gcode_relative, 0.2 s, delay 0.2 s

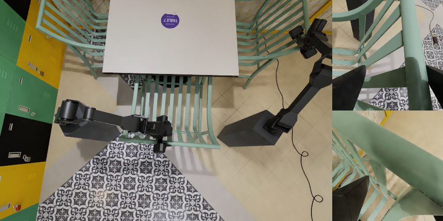R 514 -754 5, 46 -34 -82, -79 -58 -20, 63. L -85 -1 48, -20 -66 -72, -97 3 24, 71. Camera -142 11 1004, 21 1 -98, 4 -100 0

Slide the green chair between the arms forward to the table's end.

T1 G91 G1 X11.7 Y-1.0 Z0.2 A0.1 B0.4 C0.8 S60.9
T2 G91 G1 X10.4 Y0.5 Z0.7 A-0.1 B-0.2 C0.3 S69.8
